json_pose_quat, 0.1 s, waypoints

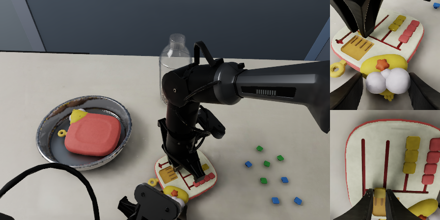R 267 -35 36, -3 2 -100, -87 -49 2, 13. L 178 -24 23, 74 -42 -52, -49 -87 1, 54. Camera 0 7 509, 68 -2 -73, 3 -100 4
{"right": {"position": [0.267, -0.035, 0.036], "rotation": [0.001, -0.864, 0.504, 0.017], "gripper": 0.013}, "left": {"position": [0.178, -0.024, 0.023], "rotation": [0.126, 0.845, -0.218, 0.472], "gripper": 0.054}}

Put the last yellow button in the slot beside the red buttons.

{"right": {"position": [0.238, -0.049, 0.037], "rotation": [0.001, -0.861, 0.509, 0.019], "gripper": 0.000}, "left": {"rotation": [0.124, 0.846, -0.218, 0.471], "gripper": 0.013}}
